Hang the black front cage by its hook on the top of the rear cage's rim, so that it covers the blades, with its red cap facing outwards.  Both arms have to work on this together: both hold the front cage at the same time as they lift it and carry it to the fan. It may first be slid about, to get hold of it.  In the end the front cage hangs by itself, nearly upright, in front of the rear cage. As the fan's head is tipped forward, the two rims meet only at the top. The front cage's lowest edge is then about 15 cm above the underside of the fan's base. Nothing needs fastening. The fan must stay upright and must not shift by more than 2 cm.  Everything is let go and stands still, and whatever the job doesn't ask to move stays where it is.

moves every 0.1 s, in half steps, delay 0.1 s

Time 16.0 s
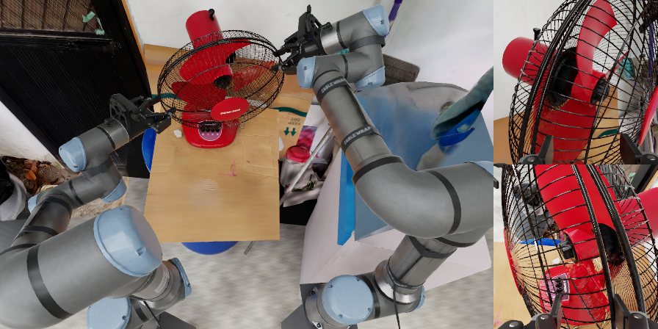C556 R522643447424559528511469594051 L440659418559519579578514439052

R500500500 L500500500
hold
hold
hold
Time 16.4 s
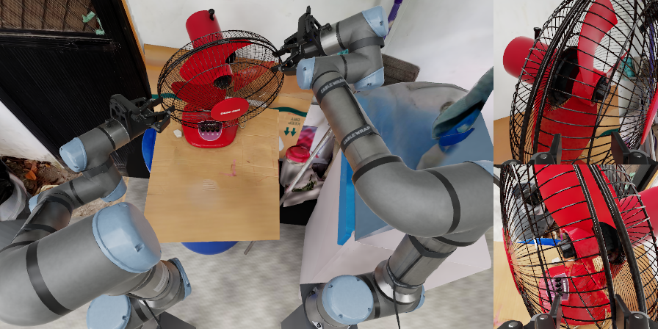C556 R522643447424559528511469594051 L440659418558519579578513439050

hold
hold
hold
hold
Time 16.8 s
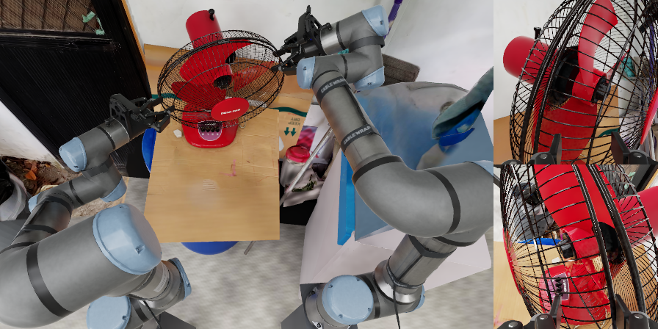C556 R522643447424559528511469594051 L440659418558519579578513439050

hold
hold
R500500500500500500519 L499500496
R500500500500500500519 L497500495
R500500500500500500519 L491498488
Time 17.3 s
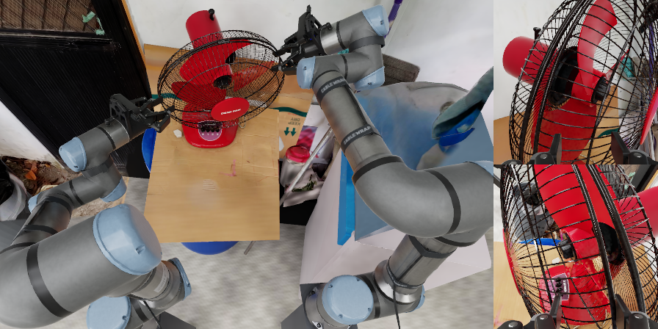C556 R522643447424559528511469594056 L441659418559519579578513439050

R500500500500500500519 L485498481
R504498499500500500507 L479496472500500500537
R507494496 L474494467500500500537
R517488494 L470492462500500500537
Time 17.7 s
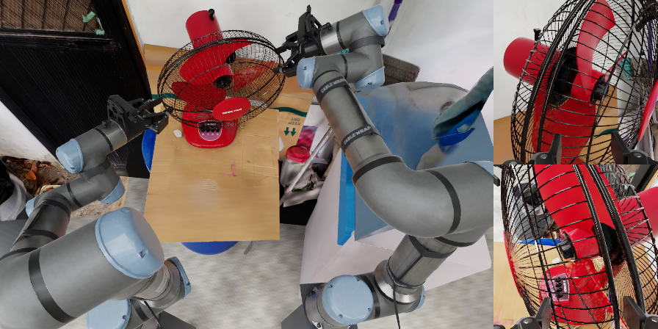C556 R522643447424559528511469595070 L438658415559519579578513439056

R527480492 L467490456500500500537
R542468486 L465490455500500500524
R555460481 L464490453500500500508
R562452477 L466492455
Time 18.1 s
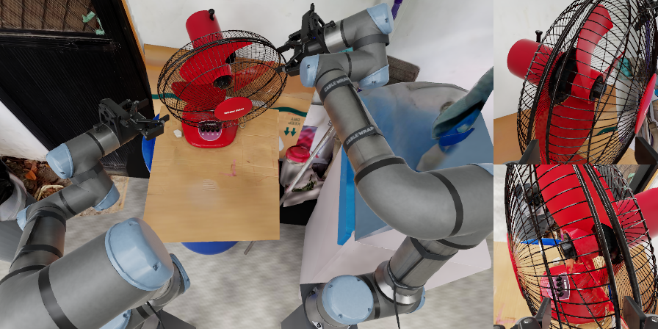C556 R526640446424559528511469595069 L435657410559519578578513438087

R566450476 L467492458
R557458480500500500519 L476494467
R544466485500500500519 L482496476
R529478491500500500519 L488498486
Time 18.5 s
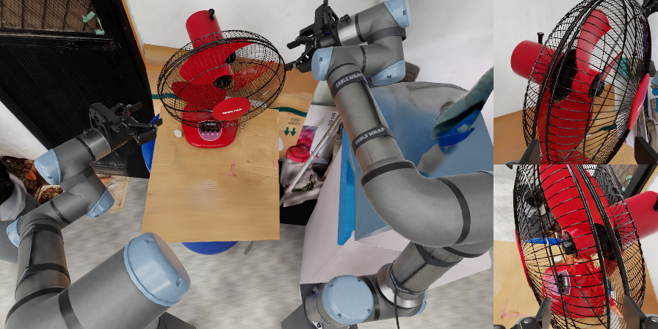C556 R533635443424559528511469595069 L432656405559519578578514438087

R517486494502500500519 L492500492
R510494498502500500507 L495502497
R506496499 L498502499
R504498499
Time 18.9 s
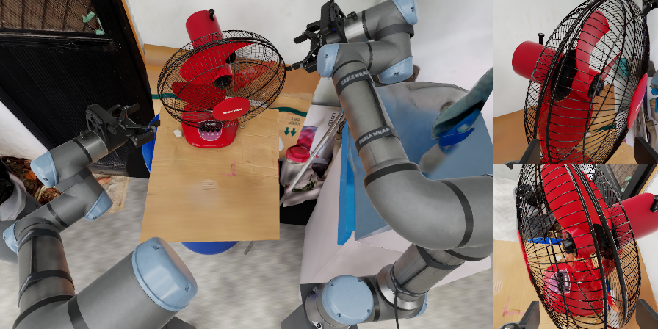C556 R534633442424559528511469594088 L431655404559519578578514438087

hold
hold
hold
hold
